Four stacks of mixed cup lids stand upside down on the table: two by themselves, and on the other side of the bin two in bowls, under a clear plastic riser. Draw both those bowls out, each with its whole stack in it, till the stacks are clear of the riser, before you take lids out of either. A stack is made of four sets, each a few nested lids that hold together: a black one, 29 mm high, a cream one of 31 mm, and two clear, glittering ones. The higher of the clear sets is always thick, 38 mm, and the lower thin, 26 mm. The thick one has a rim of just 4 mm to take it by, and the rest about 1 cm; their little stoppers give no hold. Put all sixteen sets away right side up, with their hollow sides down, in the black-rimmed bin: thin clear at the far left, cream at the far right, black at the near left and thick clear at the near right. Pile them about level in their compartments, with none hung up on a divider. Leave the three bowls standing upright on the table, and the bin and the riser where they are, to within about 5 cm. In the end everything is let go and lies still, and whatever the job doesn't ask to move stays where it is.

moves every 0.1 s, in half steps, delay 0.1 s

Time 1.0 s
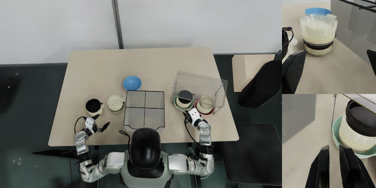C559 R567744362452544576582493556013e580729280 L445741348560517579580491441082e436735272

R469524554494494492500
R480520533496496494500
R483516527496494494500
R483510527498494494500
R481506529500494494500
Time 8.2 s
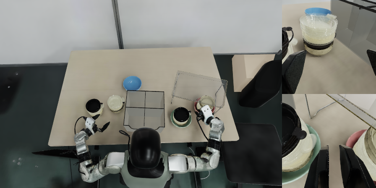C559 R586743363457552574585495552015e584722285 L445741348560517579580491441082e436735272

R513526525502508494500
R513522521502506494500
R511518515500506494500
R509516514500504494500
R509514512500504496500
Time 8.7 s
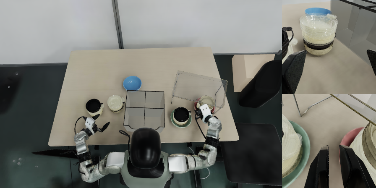C559 R588748367462552577587492548015e582724289 L445741348560517579580491441082e436735272

R509512512502504496500
R509512512
R507508512
R504504508
R504502502
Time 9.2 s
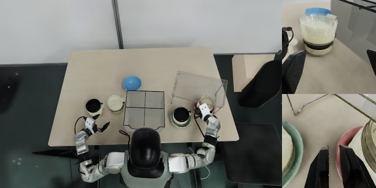C559 R589750370464552578588491547015e581725291 L445741348560517579580491441082e436735272

hold
hold
hold
R504510504
R504520506
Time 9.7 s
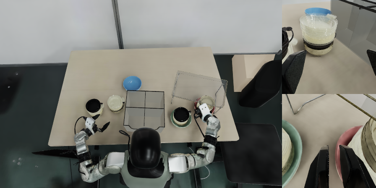C559 R589751370465552578588490546015e581725291 L445741348560517579580491441082e436735272

R506528506
R506528504
R504518502500500498495
R500510500500500498495
R500504500500500498495
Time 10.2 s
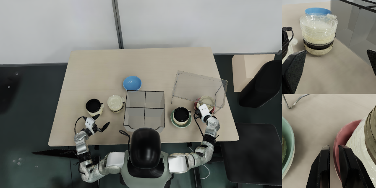C559 R590755371466552578588489546011e580726293 L445741348560517579580491441082e436735272

R500504500
R498504498500500500493
R498504498498500502495
R497504490
R497504480
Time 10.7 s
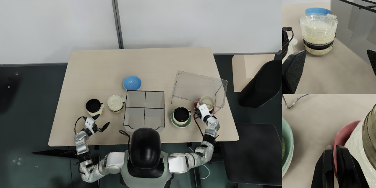C559 R591755371466552578588488546006e580727292 L445741348560517579580491441082e436735272

R494504458
R491504440
R488502425
R486500419
R489498442
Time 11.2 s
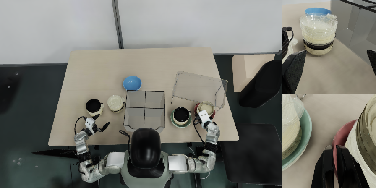C559 R589756360466552579588487546006e581728281 L445741348560517579580491441082e436735272

R489496444
R489498439
R489496437
R491496448
R494496466
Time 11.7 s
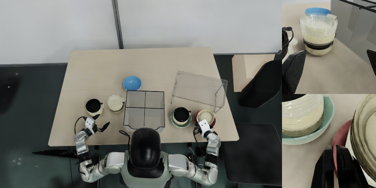C559 R587756347466553578588488546006e580728268 L445741348560517579580491441082e436735272

R497496478
R499496490500500502514
R504498494
R502498496500500502505
R502500496
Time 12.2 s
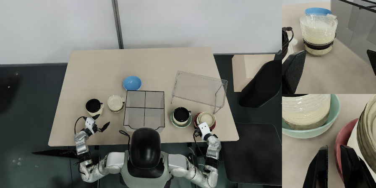C559 R586756344465552578588489546017e580727264 L445741348560517579580491441082e436735272

R498476494
R494456492
R477422489502488504500
R465398490506478508500
R467404526500472508500
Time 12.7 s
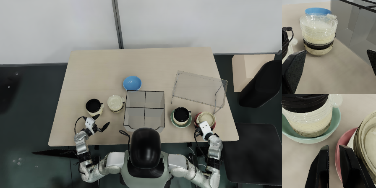C559 R584747342462552577586490550014e581723264 L445741348560517579580491441082e436735272

R475420561490472509500
R480456573480484505500
R485494555474498503500
R484514541474504501500
R490512535480504499500
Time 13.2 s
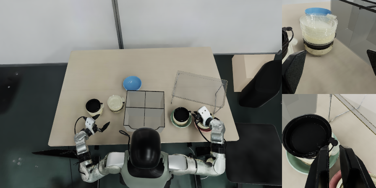C559 R577733356449555567577494563014e587713279 L445741348560517579580491441082e436735272

R495512524484504499500
R495512516482504499505
R495510514482506497505
R497508512484506495500
R501510510486506495500
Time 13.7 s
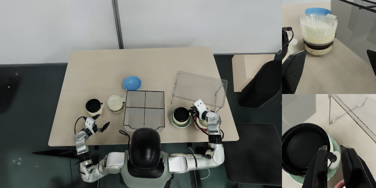C559 R574733362450562560577500563018e587710288 L445741348560517579580491441082e436735272

R501508510486506495500
R503506512488506493500
R503506512488506495500
R504508506492506496500
R506506502494504498500
